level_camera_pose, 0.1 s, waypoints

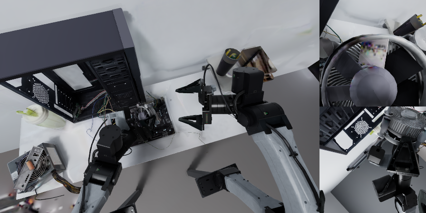R 69 431 176, -96 27 9, 14 72 -68, 98. L -62 556 167, 48 43 76, 74 -66 -9, 93. Camera 771, 0 93 37, 100 0 0
R517608294404527509514572432098 L485639292548543576574434491093

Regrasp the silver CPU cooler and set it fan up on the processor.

R518609295405528511513570430098 L489653297519579559593467514075
